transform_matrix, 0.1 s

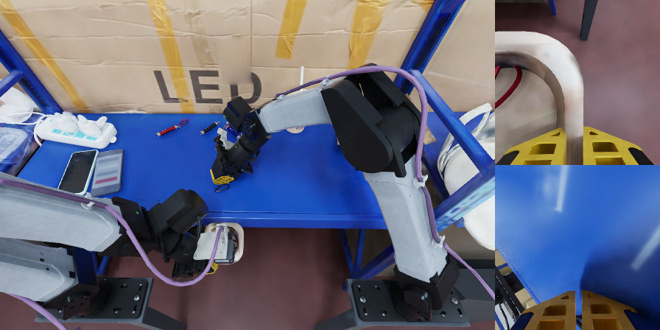R 288 90 11, -26 64 -72, 24 -68 -69, 0. L 80 82 -27, -4 -52 -86, -100 2 4, 5. Camera -89 -7 542, 63 2 -78, 1 -100 -2
right matrix: 0.936 0.238 -0.258 0.288 0.350 -0.680 0.644 0.090 -0.023 -0.694 -0.720 0.011; gripper: 0.000
left matrix: 0.008 -0.999 -0.044 0.080 -0.856 0.016 -0.517 0.082 0.517 0.042 -0.855 -0.027; gripper: 0.005

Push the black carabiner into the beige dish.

right matrix: 0.939 0.252 -0.232 0.263 0.343 -0.705 0.621 0.088 -0.007 -0.663 -0.749 0.008
left matrix: 0.005 -1.000 -0.019 0.082 -0.874 0.005 -0.486 0.084 0.486 0.019 -0.874 -0.033; gripper: 0.000
